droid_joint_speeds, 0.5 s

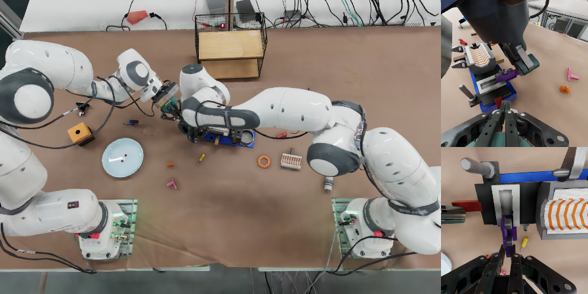R joints 54 59 8 -57 12 111 69, 318 164 84, -33 7 -94, -24 -97 2, 12. L joints 9 31 -30 -120 -34 125 137, 411 218 83, -47 -54 -70, -76 65 1, 0. Camera -57 34 1055, 33 2 -94, -1 -100 -2

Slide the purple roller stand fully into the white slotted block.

[0.00, -0.02, 0.00, -0.03, 0.00, 0.01, 0.00, 0.66, 0.00, 0.00, 0.00, 0.00, 0.00, 0.00, 0.00, 1.00]
